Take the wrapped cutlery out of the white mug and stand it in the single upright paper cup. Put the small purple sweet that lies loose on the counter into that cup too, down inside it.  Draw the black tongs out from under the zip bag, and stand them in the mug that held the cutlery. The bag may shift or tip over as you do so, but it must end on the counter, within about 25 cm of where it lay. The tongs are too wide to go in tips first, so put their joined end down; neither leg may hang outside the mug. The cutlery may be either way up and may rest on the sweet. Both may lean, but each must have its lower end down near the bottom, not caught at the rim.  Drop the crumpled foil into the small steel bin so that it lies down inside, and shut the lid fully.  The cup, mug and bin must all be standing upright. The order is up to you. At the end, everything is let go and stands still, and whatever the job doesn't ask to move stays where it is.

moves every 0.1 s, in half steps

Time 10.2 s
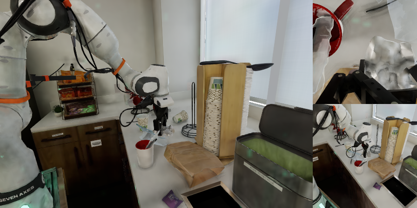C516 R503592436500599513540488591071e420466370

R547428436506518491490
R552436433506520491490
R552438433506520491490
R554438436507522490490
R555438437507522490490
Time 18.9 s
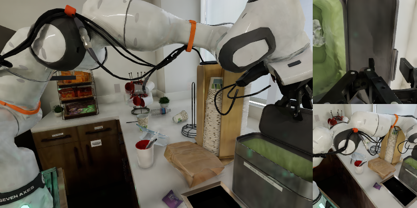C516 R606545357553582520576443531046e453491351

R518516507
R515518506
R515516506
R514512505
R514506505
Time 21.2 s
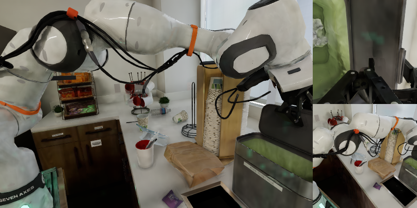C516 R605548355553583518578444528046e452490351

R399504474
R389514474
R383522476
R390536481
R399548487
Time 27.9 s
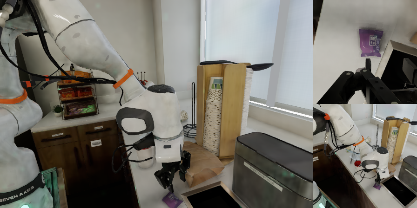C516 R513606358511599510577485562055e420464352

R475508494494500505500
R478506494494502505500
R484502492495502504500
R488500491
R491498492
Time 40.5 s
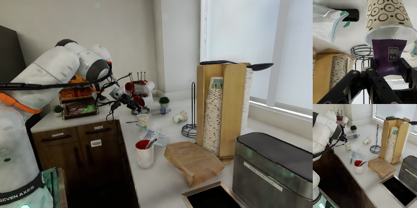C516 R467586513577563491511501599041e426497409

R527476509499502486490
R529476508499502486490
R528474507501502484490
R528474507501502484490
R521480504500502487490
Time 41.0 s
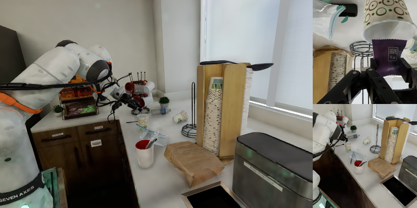C516 R469584514580560491511501599041e426498410

R511486504501502492490
R504492502
R501496502
hold
hold
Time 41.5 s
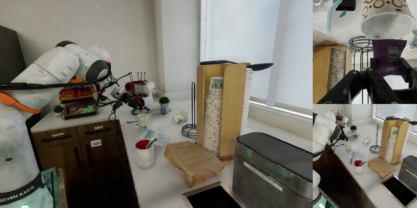C516 R470582515581557490512501599041e425498411

hold
hold
hold
R502522499
R502540499
R504554499
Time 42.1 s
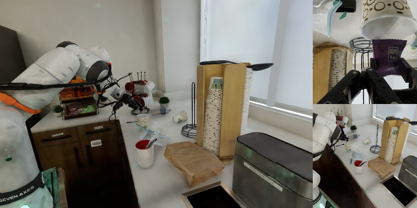C516 R470584514581557490512500599041e425499411

R504558502
R502552506
R500536510
R501526512
R501522512
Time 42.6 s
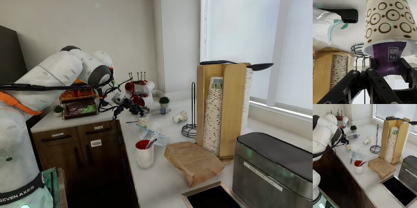C516 R471593513582557489513501599041e426503413

R501522512
R501518512
R501520512
R501520512
R501520512
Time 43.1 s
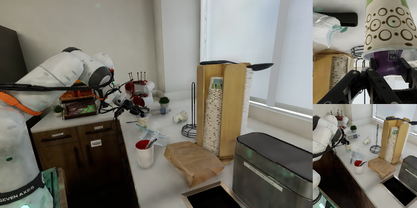C516 R472595513582557489513501599041e426504414

R499516511
R499510511
R499508511502498503514
R499506511502498503505
R499504511502498503508
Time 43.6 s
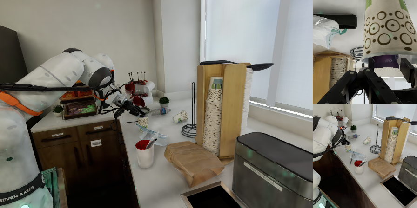C516 R472596514581557489513501599047e427505414

R499504508
R499504506
hold
hold
hold
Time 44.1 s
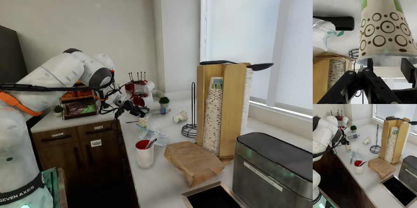C516 R472597515581558490512500599049e427505414

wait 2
R496476498
R495454496
R494432479499502506512
R494416459499502508512
R500424427499502516509
R505438401499502518500
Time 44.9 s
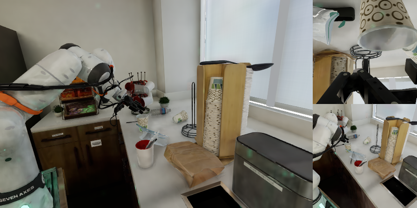C516 R472589514579560490514498599061e427501411

R508458383500502520500
R510470374500502520500e509392393
R507476371500500520500e499394393
R503474369500500520500
R500472369500500520500
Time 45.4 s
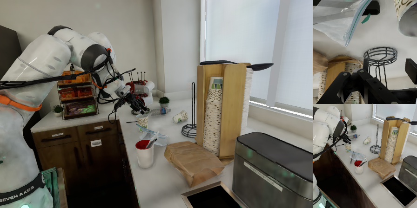C516 R476584497568573490518497598061e431485394

R500472369499502518500
R500474369499502518500
R499476370499502518500
R497476371499502518500
R499476370501502517500e417416415
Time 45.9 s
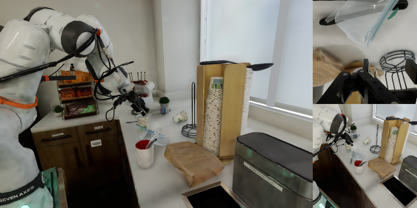C516 R479581480557581491521496598061e429475380

R499476370499502516500e402420424
R500476369498502514500
R499478367497502515500
R499480367497502515500
R499484367495502514500
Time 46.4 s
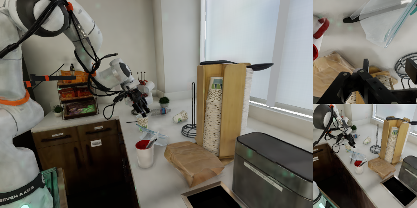C516 R482577462542591495523495597061e415463368

R502486368494504512500
R502488365493504510500
R505488365492504509500
R507488364492504509500
R508488366494504509500
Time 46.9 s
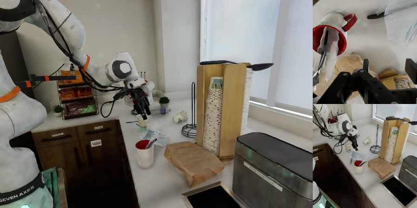C516 R484574445531595496526496596061e396458368

R504490371495504514500
R502494378497504515500
R492500408496502511500
R486504415494502512500
R479506423494502515500
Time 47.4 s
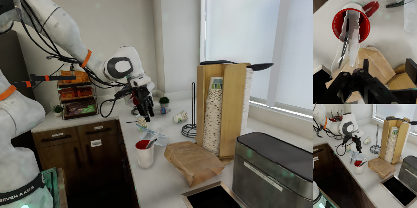C516 R490571428524597498528495596061e386457367

R477508424494502515500
R478508431494502515500
R477508440494502512500
R473510448494502512500
R471510452494502512500
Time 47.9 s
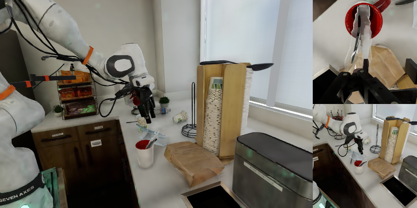C516 R491570420519598498530496595061e385457366

R470510455494502512500
R472510456494502512500
R472510456494502512500
R473510458493502510500
R470510465494500509500
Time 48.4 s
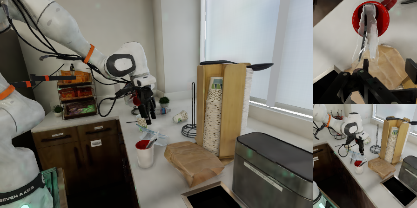C516 R492570416517599498531497595061e385457365

R471510472494500509500
R469510476493500508500
R469512476493500508500
R469512479493500508500
R470512477493500508500
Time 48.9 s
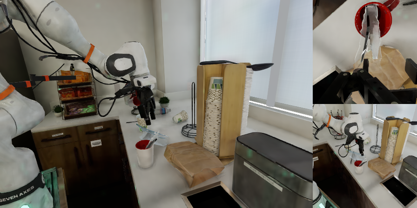C516 R490570415515599497530498595061e385457365

R475510481496500505500
R482506486
R490502490
R496500495
hold
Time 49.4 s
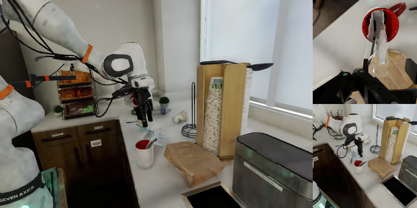C516 R488571413513599496530500595061e382457365

hold
hold
R502502503
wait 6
R506520501
R508538501
R513560500
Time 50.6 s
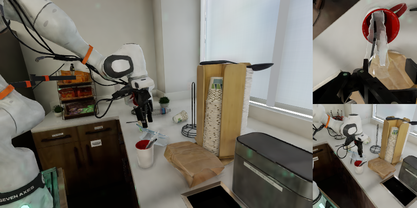C516 R487573413512599496530500595061e384457365

R517574499
R519576498
R517572499
R514552502
R512542503
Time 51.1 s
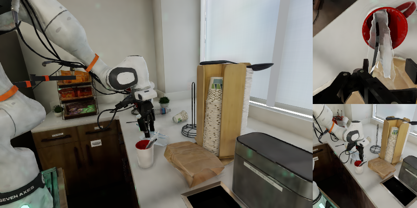C516 R489584412511599497529500596061e394457365

R511536504
R510532503496504495500
R510530503
R510528503
R510526503
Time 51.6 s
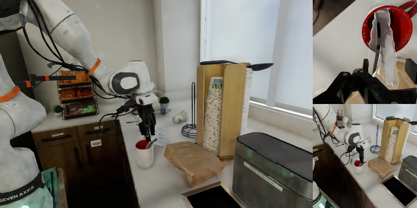C516 R490589412511599495530501595061e399458364

R510526503
R508520504
R506516505
R506510505
R506506505502502496488
